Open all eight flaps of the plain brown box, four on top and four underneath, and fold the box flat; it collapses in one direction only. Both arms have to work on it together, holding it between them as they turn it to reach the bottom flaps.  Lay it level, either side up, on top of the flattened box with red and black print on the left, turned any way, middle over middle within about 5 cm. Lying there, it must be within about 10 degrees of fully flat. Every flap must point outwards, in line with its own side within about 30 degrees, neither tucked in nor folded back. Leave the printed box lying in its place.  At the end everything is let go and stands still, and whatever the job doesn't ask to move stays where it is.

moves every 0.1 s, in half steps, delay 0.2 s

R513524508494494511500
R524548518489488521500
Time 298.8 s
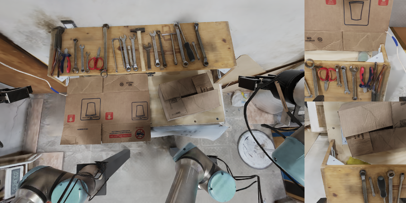C577 R580611297499587550400502495087 L396609286495586551400499493088

R546590531480476539489
R562620544473468555489
R577648554467460570481
R588664560461456581481
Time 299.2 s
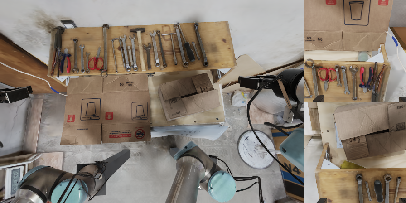C577 R583616299490589545401493490087 L396609286495586551400499493088

R594674563460452587481
R598680563458450591485
R598684563458448593483
R599686566458448593485
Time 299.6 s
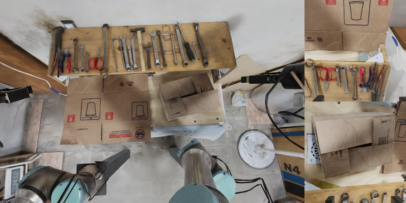C577 R593635306455586526411461477070 L396609286495586551400499493088

R596688563458450593484
R592692561458452591486
R573702550462460587488
R556710541465466586490
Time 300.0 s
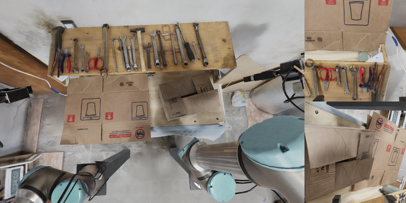C577 R605657314423564498439426471055 L396609286495586551400499493088

R531708525472478579494
R510702512475486573500
R497672504481492560500
R492642499485496548500
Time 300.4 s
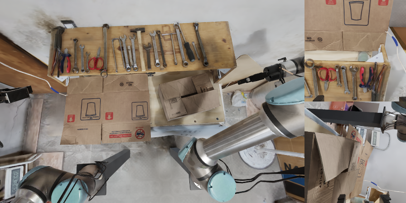C577 R613681319408531478474406477045 L396609286495586551400499493088

R492596499491498531500
R494560499495500519500
R496532499497500510500
R498516500
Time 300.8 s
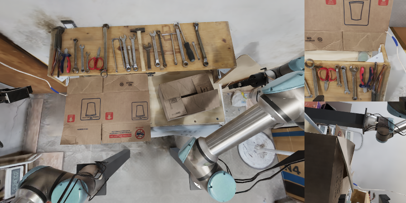C577 R612698319404511475494402483043 L396609286495586551400499493088

R500508500
R500504500
hold
hold
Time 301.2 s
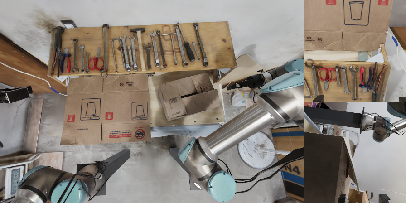C577 R612702319404506475498401484043 L396609286495586551400499493088

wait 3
R475500494
R449502488
R420504482
R400502479
R394504476
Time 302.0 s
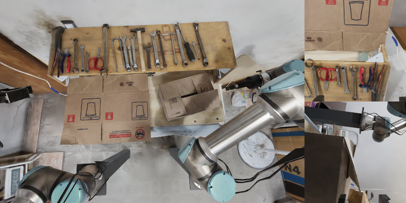C577 R609703318404506474498401484043 L396609286495586551400499493088

R394504476
R403504475
R411504476
R436502482508500501460
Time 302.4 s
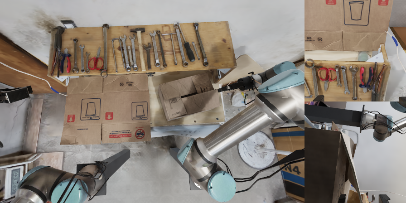C577 R597704316404506474498401484043 L396609286495586551400499493088

R460502486516500504460
R477500490521500505460
R491500493525500506490
R495500495523500506468
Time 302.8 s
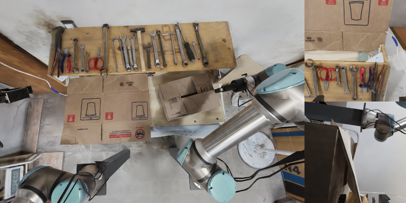C577 R589704313403506474499402482037 L396609286495586551400499493088

R499500496521500505484
R500500498516500504495
R500498498510500502495
R500498500506500501500
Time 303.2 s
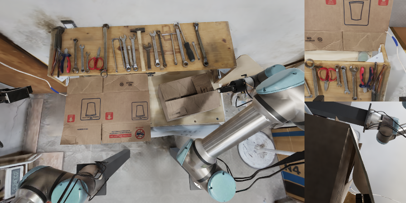C577 R588705313403506475501404473004 L396609286495586551400499493088

hold
hold
hold
hold
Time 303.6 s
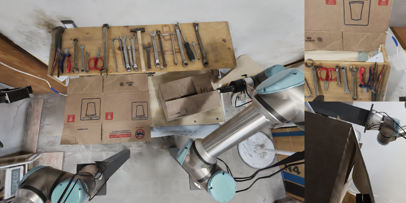C577 R588705312403506475502405470004 L396609286495586551400499493088

hold
R499494494508502501496 L526510502496500497500
R498488486516504504496 L554520502493502493500
R494478473529506508496 L603536503486504488500
R492470460541508510496 L641552505480504483500
R488462448553508512496 L679566507475506480500
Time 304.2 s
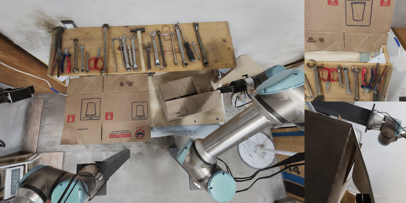C577 R587704312403506476502406466004 L399610286496587550400500493088

R485458437562510516496 L705574507469506477500
R483456427571510515496 L724580506467508475500
R482458420575512515496 L734584505466508473500
R481460414577512516496 L738586506466508473500
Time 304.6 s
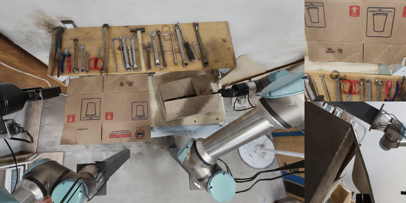C577 R587700307402506480505413451004 L415616287504590543400507494088

R479462410577512514496 L740586506466508473500
R478468408577512514496 L740586506466508473500
R476472403577512512496 L740584504464508472500
R475476401577512510496 L740584504464508472500
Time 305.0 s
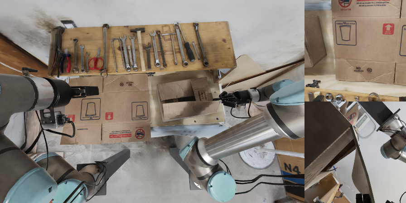C577 R584694296401505487507436423004 L447627289517594528402519496088

R473480401577512510496 L740584504466508471500
R471486398578512508496 L734584505468508473500
R471490398578512508496 L726588506470506473500
R469498398578512506496 L716596505471506475500
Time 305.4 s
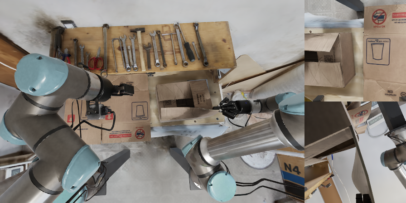C577 R581691285400503494505465407004 L476637289529595513405529496088

R467502400578512506496 L708606505473506476500
R466506404574512503496 L698618504475504478500
R465510410570512503496 L690628503477504478500
R469510424560510503496 L678642501479502481500
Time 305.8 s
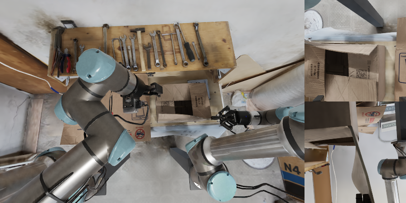C577 R578691272400501500500497400004 L502649290539592501408539494088

R473510437550508502496 L670652500483500481500
R480508457534506501496 L660664498484500483500
R488504474522504501496 L652672497484500485500
R494502485512502500496 L640668495486500486500
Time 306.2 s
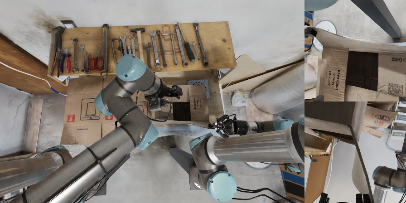C577 R574692263400500505495523403004 L524665291547588492412546491088

R497502493 L630664496488500488500
R499500496 L610636496490498488500
L591612498491498491500
L561574497495500493500
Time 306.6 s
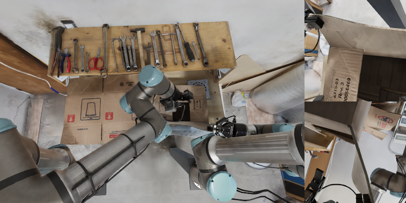C577 R573692261400500506494530405004 L541685291552585487414550488088

L539546498
L522524499
L512512500
L506504499
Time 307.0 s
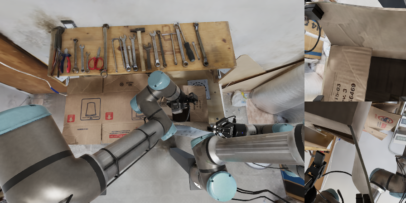C577 R573692260400500506494530405004 L549696291554583485416552486088

L504502499
hold
hold
hold
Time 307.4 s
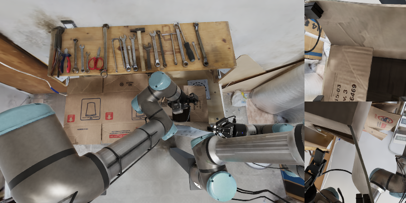C577 R573692260400500506494530405004 L550697290554583485416553486088

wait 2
L519518497
L538536492
L560560489
L577578485
L581592488
L580600492
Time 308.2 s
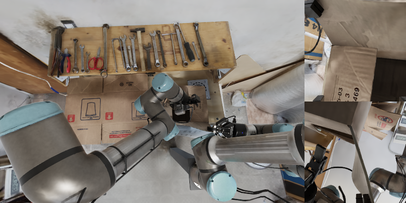C577 R573692260400500506494530405004 L555701290555582485416553486088

L567590496
L557578499
L548548501
L542522502
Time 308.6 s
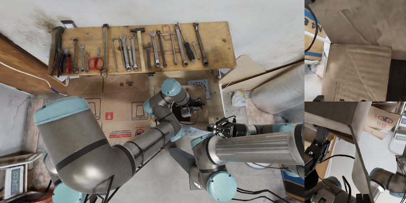C577 R573692260400500506494530405004 L564712288555582485416553486088

L534488503
L526460502
L530432501
L536408501
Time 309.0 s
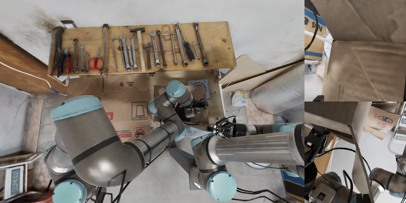C577 R573692260400500506494530405004 L569715289555582485416553486088

L555394508
L569388514
L591396526
L608404537
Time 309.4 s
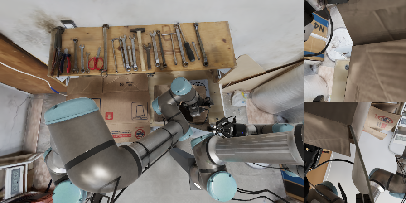C577 R573692260400500506494530405004 L574706289554582485416553486088

L605426538
L598450535
L542472527506484501500
L489488517512470502500
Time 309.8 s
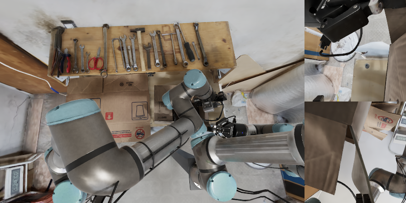C577 R573692260400500506494530405004 L586694293555582485416553486088

L419500512522446503500
L365506508530426505500
L332518511532408505500
L315530516531394507500
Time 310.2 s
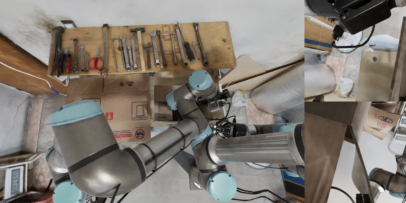C577 R573692260400500506494530405004 L587693295555583495418553479088

L322550528521386507500
L334566538513382506500
L358576541505388505500
L380580544501398504500
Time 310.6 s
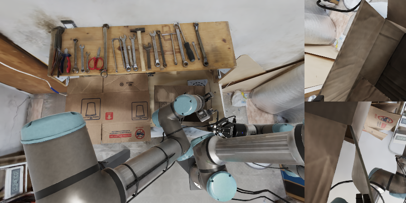C577 R573692260400500506494530405004 L567697297547584527430554454088

L414590550500424502500
L441602554500450502500
L466594551500470502500
L480580552500484502500
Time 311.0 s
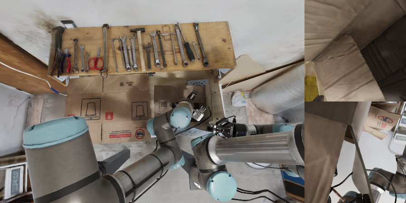C577 R573692260400500506494530405004 L553706302530584544454554429088

L489546547500492500500
L494518542
L495478536
L495448532
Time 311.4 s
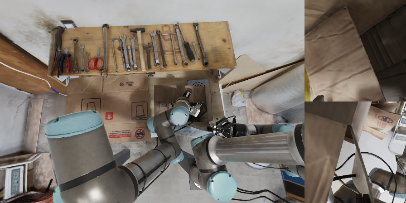C577 R573692260400500506494530405004 L550716308526585547461553425088

L496420540
L497396548502502500500
L497390560504520499500
L496392564507540497500
